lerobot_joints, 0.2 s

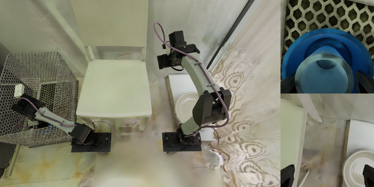R joints 12 88 81 -54 0 0, 370 -168 546, 48 11 -87, 22 -98 0, 83. L joints 65 171 101 -8 -13 -43, 162 693 60, -11 28 -95, 94 35 -1, 66. Camera -172 -3 1232, 46 -2 -89, -1 -100 2
{"right_j1.pos": 12.3, "right_j2.pos": 87.9, "right_j3.pos": 81.4, "right_j4.pos": -54.1, "right_j5.pos": 0.0, "right_j6.pos": -0.3, "right_grip.pos": 93, "left_j1.pos": 65.1, "left_j2.pos": 170.9, "left_j3.pos": 100.7, "left_j4.pos": -7.8, "left_j5.pos": -12.6, "left_j6.pos": -43.4, "left_grip.pos": 74}

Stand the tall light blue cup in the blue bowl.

{"right_j1.pos": 12.3, "right_j2.pos": 87.9, "right_j3.pos": 81.4, "right_j4.pos": -54.1, "right_j5.pos": 0.0, "right_j6.pos": -0.3, "right_grip.pos": 94, "left_j1.pos": 65.2, "left_j2.pos": 167.0, "left_j3.pos": 97.8, "left_j4.pos": -9.0, "left_j5.pos": -12.7, "left_j6.pos": -43.5, "left_grip.pos": 75}
